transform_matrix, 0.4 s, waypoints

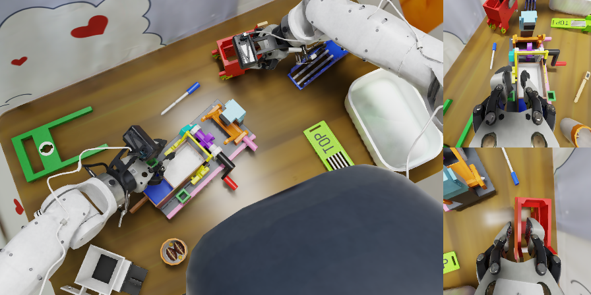R 538 -206 95, 19 59 -78, 98 -11 16, 29. L 402 58 124, 29 -81 -50, -94 -33 0, 16. Camera 179 25 1030, 20 -9 -98, -42 -91 0
right matrix: -0.003 0.981 0.194 0.538 0.798 -0.114 0.592 -0.206 0.603 0.157 -0.782 0.095; gripper: 0.029
left matrix: 0.165 -0.942 0.291 0.402 -0.475 -0.334 -0.814 0.058 0.864 -0.004 -0.503 0.124; gripper: 0.016

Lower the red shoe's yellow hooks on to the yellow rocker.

right matrix: -0.002 0.981 0.196 0.538 0.798 -0.116 0.591 -0.207 0.602 0.158 -0.783 0.095; gripper: 0.028
left matrix: 0.234 -0.945 0.230 0.364 -0.666 -0.328 -0.670 0.148 0.708 0.003 -0.706 0.198; gripper: 0.022
